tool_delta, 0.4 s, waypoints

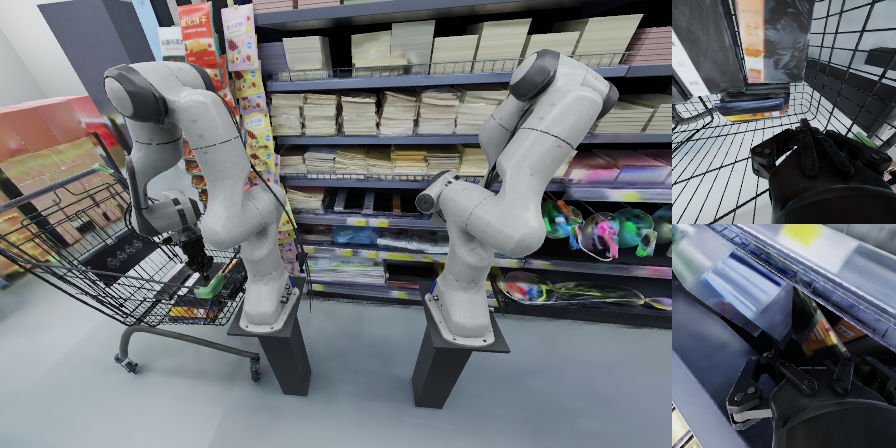R 481 617 1015, 53 42 74, -74 65 16, 85. L -543 690 638, 19 92 -35, 93 -28 -23, 1. Camera 689, -3 58 81, 100 6 0

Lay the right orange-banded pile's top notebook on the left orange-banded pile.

R497510497501500496501 L499500500500499500499
